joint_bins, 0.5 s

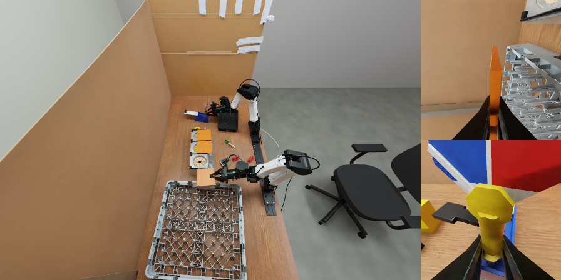R joints -36 110 38 49 -39 -15, 409 -423 95, 95 7 -30, 8 -100 0, 23. L joints -7 72 17 46 -9 89, 367 231 198, 99 4 -14, -14 -1 -99, 8. Camera 379 622 1060, 0 -61 -79, -100 0 0

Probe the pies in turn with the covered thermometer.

130 83 134 102 131 133 0 128 128 128 128 128 128 0
